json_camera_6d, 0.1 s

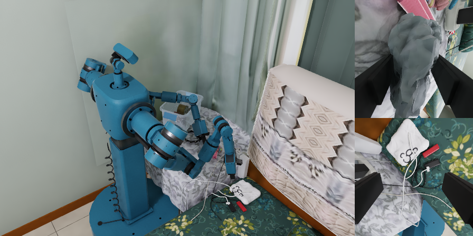R 286 276 1625, 21 72 66, -10 69 -72, 72. L 171 175 1989, 24 96 -12, 25 -18 -95, 44. Camera 1314, 0 -83 -56
{"right": {"position": [0.286, 0.276, 1.625], "rotation": [0.973, -0.081, -0.216, -0.102, 0.688, -0.718], "gripper": 0.072}, "left": {"position": [0.171, 0.175, 1.989], "rotation": [0.938, -0.202, 0.283, 0.248, -0.182, -0.952], "gripper": 0.044}}

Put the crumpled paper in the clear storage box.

{"right": {"position": [0.286, 0.276, 1.625], "rotation": [0.973, -0.081, -0.216, -0.102, 0.689, -0.717], "gripper": 0.072}, "left": {"position": [0.171, 0.175, 1.989], "rotation": [0.938, -0.202, 0.283, 0.248, -0.182, -0.952], "gripper": 0.037}}
